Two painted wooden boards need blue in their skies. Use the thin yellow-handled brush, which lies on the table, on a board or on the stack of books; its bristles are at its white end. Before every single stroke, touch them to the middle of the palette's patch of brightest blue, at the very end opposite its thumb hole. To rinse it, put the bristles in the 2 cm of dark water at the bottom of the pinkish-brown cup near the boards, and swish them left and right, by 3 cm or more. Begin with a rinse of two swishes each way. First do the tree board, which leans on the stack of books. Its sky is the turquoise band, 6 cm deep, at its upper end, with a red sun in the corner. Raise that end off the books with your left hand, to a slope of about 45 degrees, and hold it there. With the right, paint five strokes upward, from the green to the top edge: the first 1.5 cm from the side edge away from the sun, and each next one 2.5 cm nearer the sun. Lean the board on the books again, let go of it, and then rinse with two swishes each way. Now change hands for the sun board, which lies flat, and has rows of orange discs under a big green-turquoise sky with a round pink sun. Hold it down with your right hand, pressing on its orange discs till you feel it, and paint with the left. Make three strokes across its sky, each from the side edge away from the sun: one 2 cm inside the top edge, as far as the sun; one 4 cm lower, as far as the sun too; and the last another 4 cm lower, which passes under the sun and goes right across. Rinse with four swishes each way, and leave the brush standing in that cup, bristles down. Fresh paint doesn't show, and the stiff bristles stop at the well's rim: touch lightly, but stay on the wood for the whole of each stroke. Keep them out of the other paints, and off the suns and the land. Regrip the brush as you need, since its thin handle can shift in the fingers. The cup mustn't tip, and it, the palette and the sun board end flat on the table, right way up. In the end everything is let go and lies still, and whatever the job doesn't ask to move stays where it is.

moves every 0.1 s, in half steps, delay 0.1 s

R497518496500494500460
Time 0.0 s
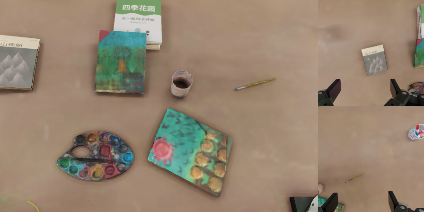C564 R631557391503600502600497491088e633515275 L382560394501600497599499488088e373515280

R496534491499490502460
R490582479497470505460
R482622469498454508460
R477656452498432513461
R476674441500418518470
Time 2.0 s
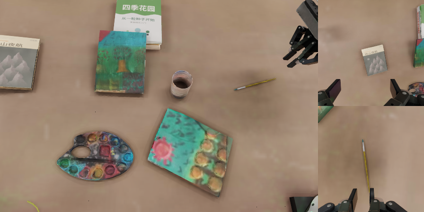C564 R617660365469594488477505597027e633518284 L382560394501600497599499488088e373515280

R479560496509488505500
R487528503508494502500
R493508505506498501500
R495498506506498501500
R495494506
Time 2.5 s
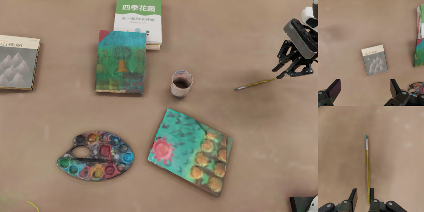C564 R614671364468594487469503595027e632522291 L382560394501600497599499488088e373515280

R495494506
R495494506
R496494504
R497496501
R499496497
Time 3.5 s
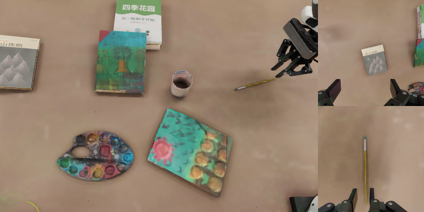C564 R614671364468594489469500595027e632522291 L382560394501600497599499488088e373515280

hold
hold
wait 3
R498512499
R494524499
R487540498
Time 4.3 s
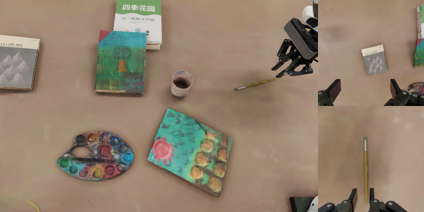C564 R614671364468594490469500595027e632522291 L382560394501600497599499488088e373515280

R485554499
R484560501
R486562502
R489554504
R490544506
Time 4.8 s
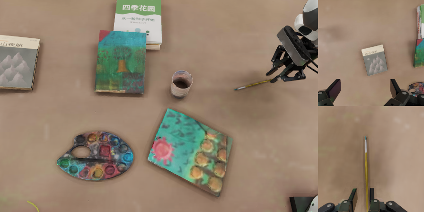C564 R611677362468594490469500595027e631524294 L382560394501600497599499488088e373515280

R491536509
R492530512
R494526512
R494524512
R495522513
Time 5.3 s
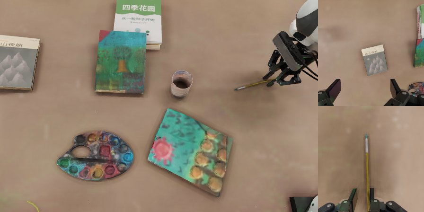C564 R610681361468594490469500595027e630526297 L382560394501600497599499488088e373515280

R495522513
R495520515
R495518515
R495516515
R496516516
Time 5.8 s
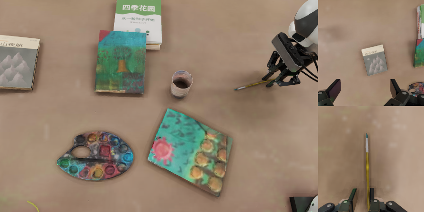C564 R610682361468594490469500595027e630526298 L382560394501600497599499488088e373515280

R496516516
R497514514
R497512510
R497508505
R498508499
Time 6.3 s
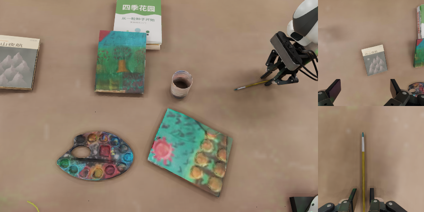C564 R609683363468594490469500595027e630527299 L382560394501600497599499488088e373515280

R499508497
R499508497
R499508497
R499508497
R499508497
R499508497
R499508497
R499508497
R499506497497500501474
R499506497497500501474
R500504496497500501477
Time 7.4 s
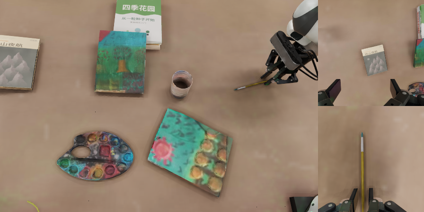C564 R609683364468594490469499595019e630527299 L382560394501600497599499488088e373515280

R500502496497498501486
R502494492e501496494
R500494491
R500476491
R500460491
R500418491497500492497
R501378489497500483497
R481346484498500468497
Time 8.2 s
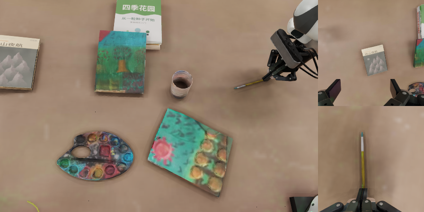C564 R609680365469595490469500595004e630526297 L382560394501600497599499488088e373515280

R459332475499502457497
R427334463499504444497
R437370457501506449497
R421370460505508437497
R408368465507508425497
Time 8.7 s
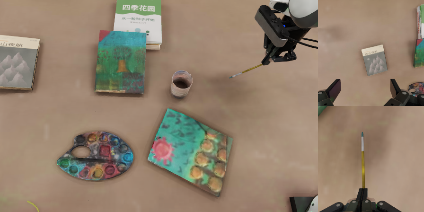C564 R597656364495599490468508595004e625518281 L382560394501600497599499488088e373515280

R384356473509510411497
R357356481515510404497
R346364494517510403497
R343394505519510409497
R347422519520510416497
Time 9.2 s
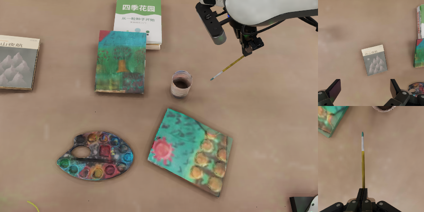C564 R569631354545589494475519595004e612521279 L382560394501600497599499488088e373515280

R393456531517510439497
R406480540518510455497
R418488539516510463497
R447492534515510474497
R468496528514508480497
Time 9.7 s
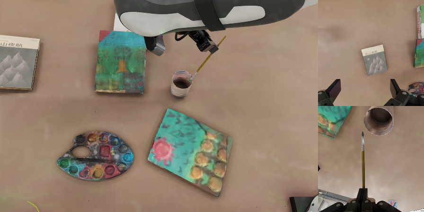C564 R547629353570572496481523595004e588539292 L382560394501600497599499488088e373515280

R490488524516508486497
R506474523515506488497
R512462522517506488497
R513458518516504490497
R515458514514504489497
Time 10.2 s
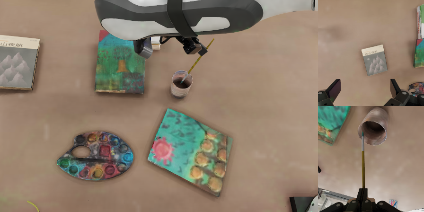C564 R542633355572570495484524596004e582548295 L382560394501600497599499488088e373515280

R516462513515504488497
R512468511513502491497
R508480506510500494497
R506488501
R505494498
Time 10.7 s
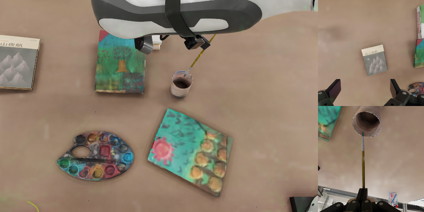C564 R543629357575567498486518597004e582548294 L382560394501600497599499488088e373515280

R505496498
R504496500
R505498498
R504498497
R504500497
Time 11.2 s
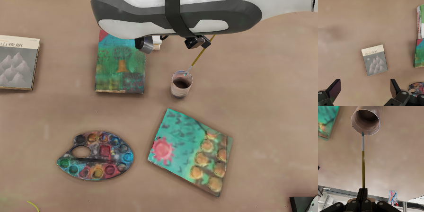C564 R543628357575566499486517598004e581548293 L382560394501600497599499488088e373515280

R504502497
R504502497
R504502497
hold
hold
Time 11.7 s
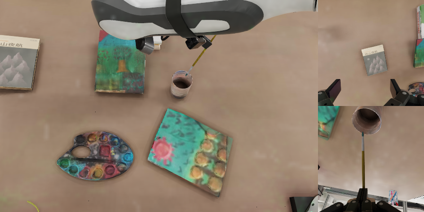C564 R544628356575566499486518597004e582547293 L382560394501600497599499488088e373515280

hold
R496504503
R496504503
R496504503
R494518504
R492532507
R487558504
R481582502
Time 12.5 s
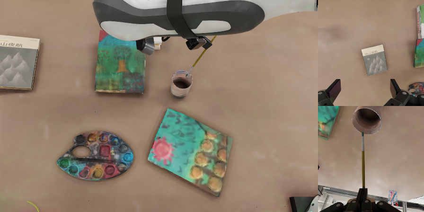C564 R544629356575566499486518597004e582547293 L382560394501600497599499488088e373515280

R477600497
R475608492
R474608489
R471602487
R472580488
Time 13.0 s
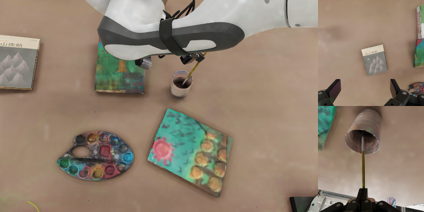C564 R542645356575566500484519597004e579553295 L382560394501600497599499488088e373515280

R475562492
R478538495501506503497
R480522499501506503497
R479514501503506504497
R479512501503506504497
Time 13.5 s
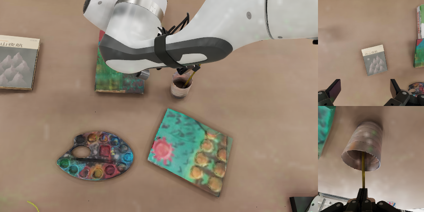C564 R542653355575566500484519597004e577557296 L382560394501600497599499488088e373515280

R480514499501506503497
R483514498502506501497
R485514499
R489510499
R494504499
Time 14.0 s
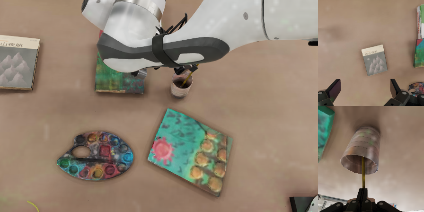C564 R540654355574567499485518597004e576558297 L382560394501600497599499488088e373515280

hold
R501496498
R504496497
R506496496
R505496498
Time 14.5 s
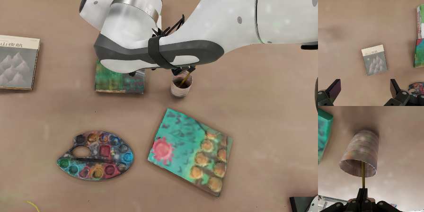C564 R538655355575567499486518597004e575560297 L382560394501600497599499488088e373515280

R504496497
R503496499
hold
hold
hold
R500498500499500502539 L510514498499500497460
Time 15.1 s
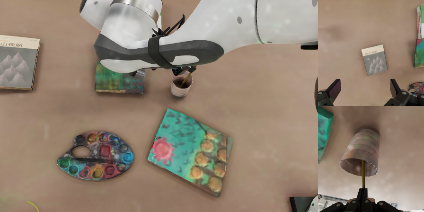C564 R539655355575566498486518597004e575560297 L382560394501600497599499488088e373515279

R500498500499500502539 L520528497501500494460
R487486500499500502536 L547568495502500483461
R475474501500500500527 L573604490502502474471
R451454500498502513518 L593634480504502462481
R428442501497506523509 L604650472506502454491
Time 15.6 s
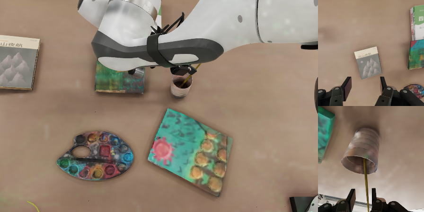C564 R537652355574567498487518598037e575560296 L389570395510599497599490487050e373515279

R439446505494510538500 L606656464507502445500
R461452510493512546500 L603656460507502441500
R502462514489516562500 L601654459509502437500
R533470519486520576500 L598652462510500436500
R563474512486524585500 L596652466510500436500
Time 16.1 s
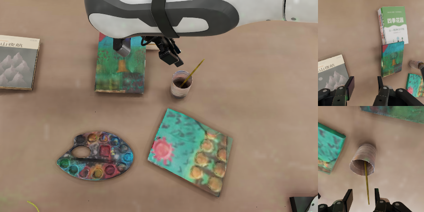C564 R527644357554584490491518598043e581553297 L411600392546589499588454484045e373514277

R582472501486526589500 L594654474510500436500
R595478485486524589500 L595656481510500436500
R604492467486524585500 L596660488511498438500
R605510457485522578500 L595662494511498443500
R597514464490522573500 L595662499509498446500
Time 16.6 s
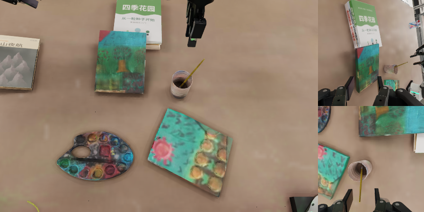C564 R534636365499597475497525597043e607531296 L429626386578563502562424481045e374517285

R584514475495518558500 L593658502509500451500
R573514483500514545500 L592650504507500454500
R546520481504508527500 L579628513506500465500
R518528478507502513500 L566610520505500476500
R502522479509500505500 L548576524504500484500
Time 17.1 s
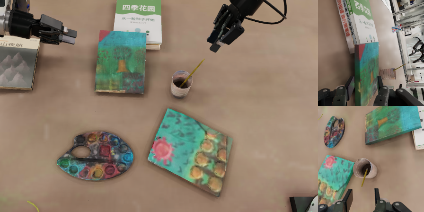C564 R549639364458585469499534594043e621523290 L447659382593537504537410478045e377535310

R496512482509498500500 L534546526504500488500
R499504488509498500500 L520518523505498491500
R504502493509498500500 L510502521504498493500
R505502494509498500500 L506494514503498495500
R506502492509498500500 L505490512
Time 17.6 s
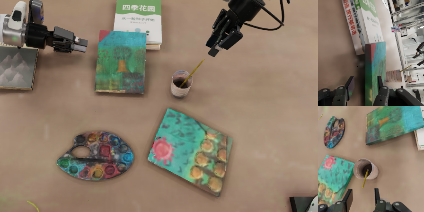C564 R548641362457585470499533594043e621523290 L452668384594534505534409477045e378544317

R506500492506498501500 L506492510
R506498492 L504492509
R506498496 L504494506
R504498500 L502498505
hold
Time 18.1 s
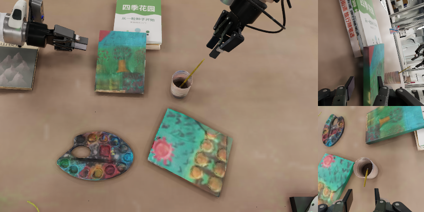C564 R549641361458586472498530595043e622521288 L453667385594532505533408476045e378544318

hold
R496502503
R496502503
R496502503
R496502503
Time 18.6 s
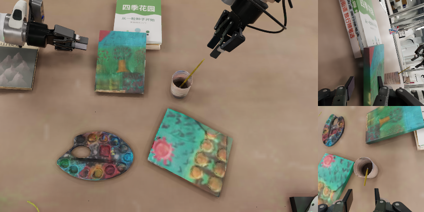C564 R549641361457586472498530595043e622521288 L453667385595532506532408476045e378545318

R496502503
R496502503
R496502503
R489518495
R482536486500500500500
R470562480503500499500
R462582474504500500500
R463578475
R468566479
R481540488
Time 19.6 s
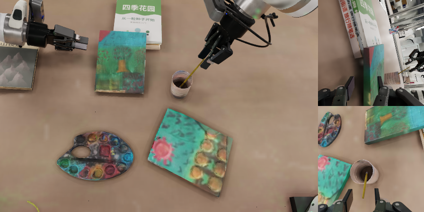C564 R544651357457586474498529596043e620523291 L453667385595532506532408476045e378545318

R490520497
R497508501
hold
hold
hold
R500502500501500498460
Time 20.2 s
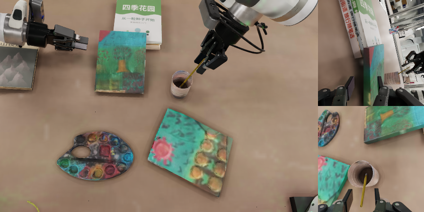C564 R542655356457586474498528596043e619525293 L453667385595532506532408476045e378545318

R500502500501500498460
R500500500500500500461
R502500501500500500471
R502500501500500500480
R502500501500500500490
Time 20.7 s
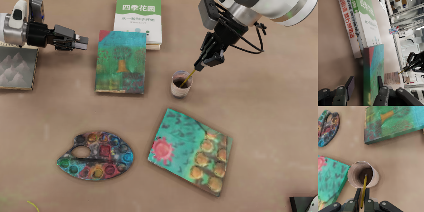C564 R542655356457586474498528596008e618525293 L453667385595532506532408476045e378545318

R513496497503500495500
R522492496505498491500
R517476502513498479500
R510460507519496467497
R488452505526494457497
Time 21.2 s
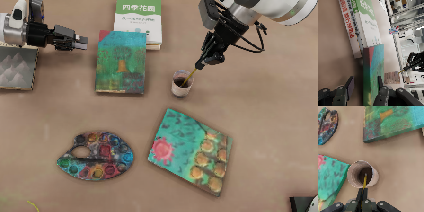C564 R543654357460589476498526597004e617524292 L453667385595532506532408476045e378545318

R470448503529494452496
R467458494530496450496
R474472489530498450496
R470486489527498455496
R461494494523500458496
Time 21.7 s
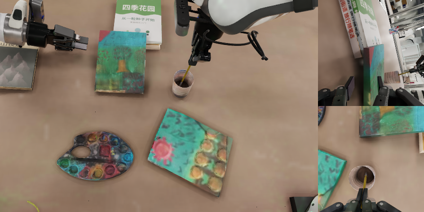C564 R536648355488599491497508600004e612522285 L453667385595532506532408476045e378545318

R473496495514502471496
R487500500507504481496
R529500504505504487496
R566498507502504487496
R585496505501504489496
